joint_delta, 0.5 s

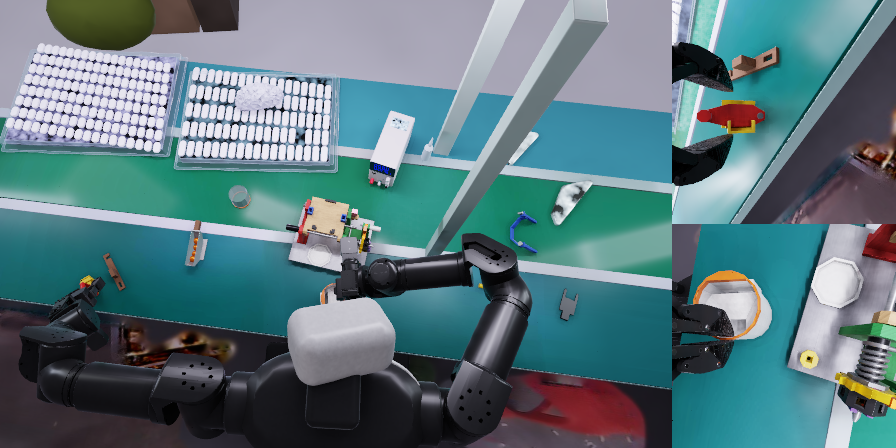R joints -81 -29 114 -116 -152 1 -68, 282 -30 79, 1 0 -100, 10 -100 1, 3. L joints -62 87 -126 -63 -53 7 8, 284 789 45, 51 34 -79, -57 82 -1, 56. Camera 49 -5 1389, 34 2 -94, 5 -100 0

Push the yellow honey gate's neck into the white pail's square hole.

R502499502500501500501497 L525456489555539503524495
